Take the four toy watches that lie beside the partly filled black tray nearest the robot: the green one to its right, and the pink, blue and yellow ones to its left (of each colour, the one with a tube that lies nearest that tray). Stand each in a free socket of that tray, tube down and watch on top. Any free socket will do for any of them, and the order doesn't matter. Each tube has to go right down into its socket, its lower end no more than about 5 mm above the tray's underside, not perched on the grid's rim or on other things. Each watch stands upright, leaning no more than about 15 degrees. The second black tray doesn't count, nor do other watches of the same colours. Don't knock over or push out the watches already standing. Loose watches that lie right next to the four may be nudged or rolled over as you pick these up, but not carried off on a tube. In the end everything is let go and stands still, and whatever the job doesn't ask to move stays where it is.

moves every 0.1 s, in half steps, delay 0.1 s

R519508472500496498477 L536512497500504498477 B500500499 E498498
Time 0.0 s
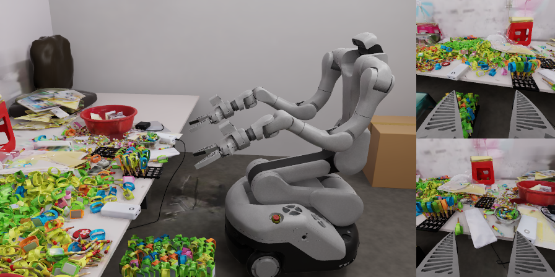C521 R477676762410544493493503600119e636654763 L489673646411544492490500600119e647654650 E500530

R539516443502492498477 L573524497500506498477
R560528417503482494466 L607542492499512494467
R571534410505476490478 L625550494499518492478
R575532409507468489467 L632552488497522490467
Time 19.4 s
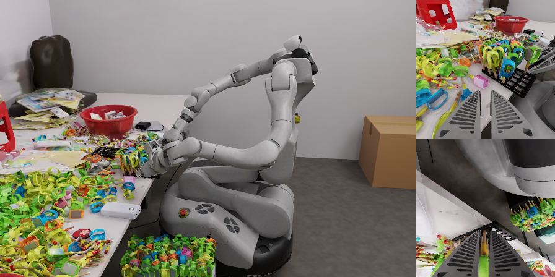C521 R442702705450571449568496427018e552621793 L426692652448560561575498566021e554638586 E500530

R522482531462542455500 L431496491483462484500
R520492525459544452500 L444508508489476491500
R521500521458544450500 L467508510496488495500
R521506521458544450500 L486496502
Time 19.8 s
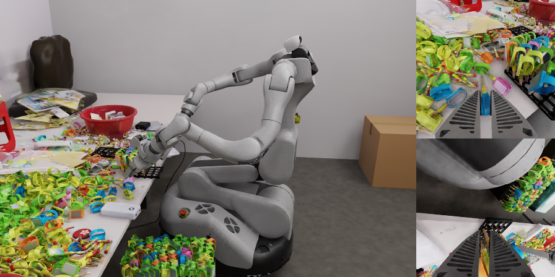C521 R446698709457569442537455419018e555622795 L414693651443571541559500581021e540638593 E500530

R520508517459544452500 L495498497
R517512516459544452500 L499500496
R517514514456544450500 L499502496
R516514512456542450500 L499502496
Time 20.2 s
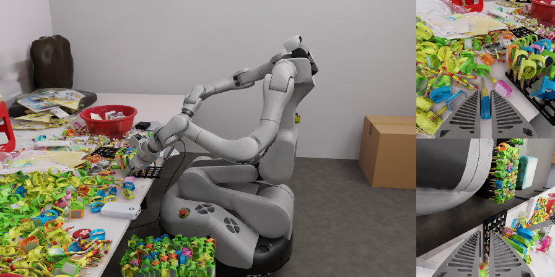C521 R449699712461565434490426433018e557626794 L413693652443571541558500581021e539639594 E500530

R517514509457542452500 L499502496
R517510508457542452500
R515514514458544450500
R513514515458544450500
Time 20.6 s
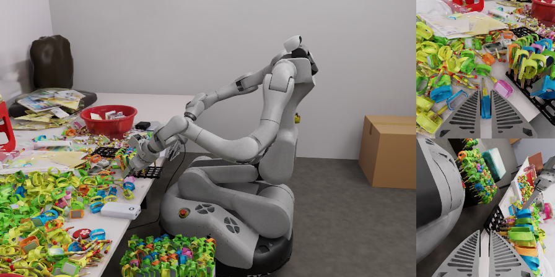C521 R452700714461556427447421468018e563633793 L413693651443572540558500582021e539639594 E500530

R515516514459544452500
R517516514457544452500
R519516515456544450500
R519518515458544450500
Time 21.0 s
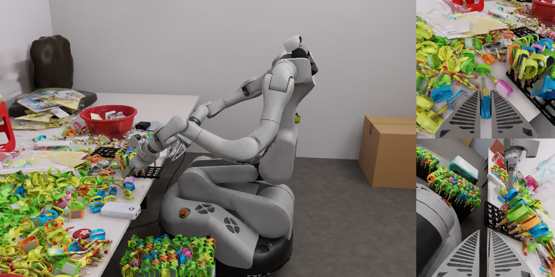C521 R454702716455547424419443513018e572638794 L413693651443572540558500582021e539638594 E500530

R521520515458544450500 Le498492492
R523520516458544450500 Le498490492
R528522519462540455500
R531524520463536459500
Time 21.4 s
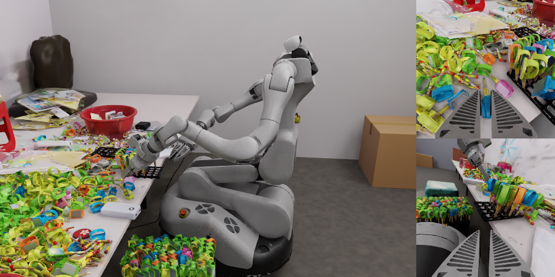C521 R457705719446541426416483551018e583641796 L413693651443572540557500582021e539638593 E500530

R520516513478522475500 L501500504
R510510505495506491500
R499494502
R495490504
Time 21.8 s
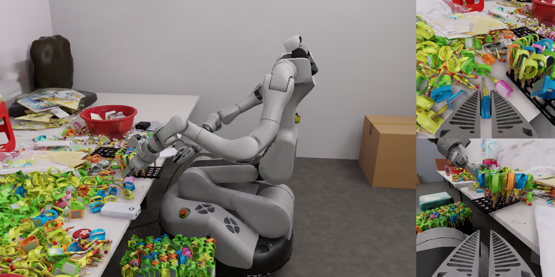C521 R461709721444540428422502562018e589642797 L413693651443572540558500582021e539638593 E500530

R494490502
R494490502
R496492501
R496494501
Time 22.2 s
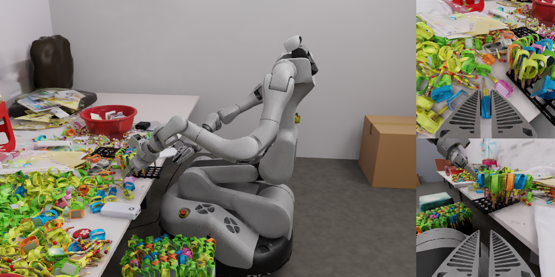C521 R461709721443540428422502562018e589642797 L413693651443572540558500582021e539637593 E500530

R498496501
hold
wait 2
L484510511500492500500
L467520524500486500500
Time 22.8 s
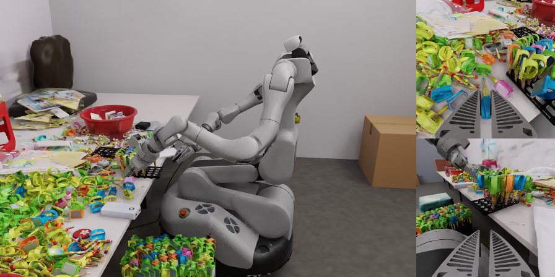C521 R461708721443540428422502562018e589642797 L412693651443572540557500582021e538638594 E500530

L465524529500482500500
L467522524500482500500
L477526521502488499500
L482528516
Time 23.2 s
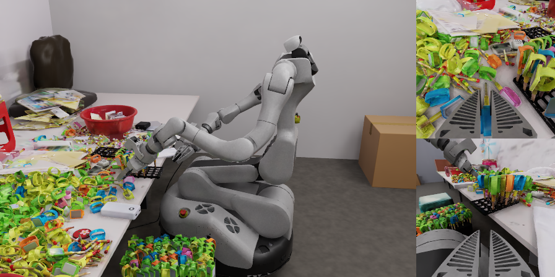C521 R461708721443540428422502562018e589642797 L406699655438572532547501588021e535643603 E500530

L484524509
L487518506
L488512503
L490510503
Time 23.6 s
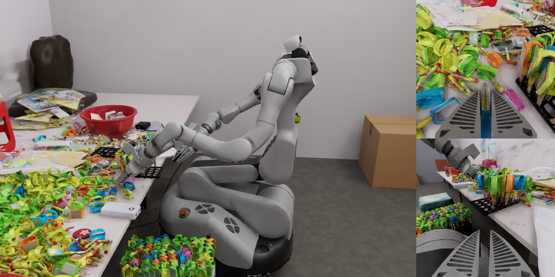C521 R461708721443540428422502562018e589642797 L404704657438572532546500589021e534644606 E500530

L494504500
L496500501
L496498501
L498496499
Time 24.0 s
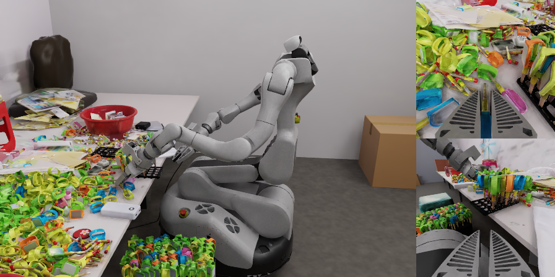C521 R461708721443540428422502562018e589642797 L403705657438572532546500589021e533644606 E500530

L498496499
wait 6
L498504501
L495508504
L495510504
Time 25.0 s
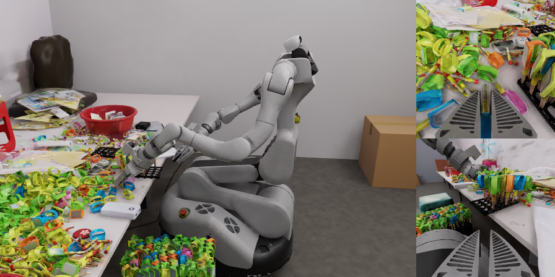C521 R461708721443540428422502562018e589642797 L402705657438572532546500589021e533644606 E500530

L495508504
L496506501500500500479
L498504501500500500479
L498502501500500500494
